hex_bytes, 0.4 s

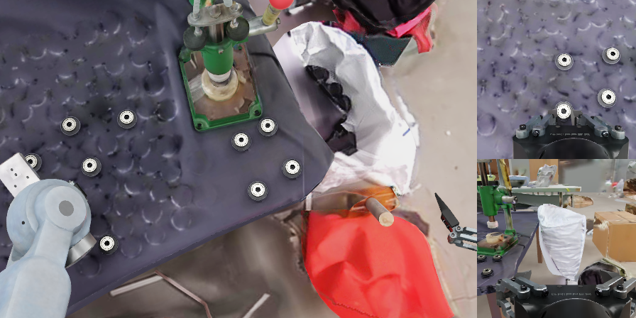R 335 1105 238, -43 29 85, 89 0 45, 103. L -282 1188 213, -18 96 23, 79 0 62, 21. Camera 1215, 0 97 23, 100 0 0

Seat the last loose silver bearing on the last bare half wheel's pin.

8008008008008008000007FE80781C800800800D42
